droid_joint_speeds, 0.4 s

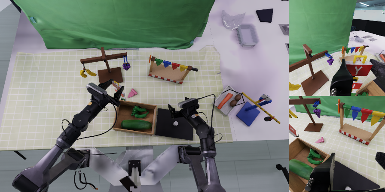R joints -7 48 -30 36 30 -47, 251 -233 194, 73 31 -61, 35 -93 -6, 96. L joints -36 62 -48 -83 1 79, 304 75 325, 78 -60 -20, -59 -80 9, 55. Camera 22 1 1045, 30 -7 -95, -4 -100 6

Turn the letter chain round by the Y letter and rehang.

[-0.20, -0.06, 0.07, -0.33, -0.23, 0.38, 0.01, -0.02, 0.03, -0.01, 0.01, -0.14, -0.05, 0.54]
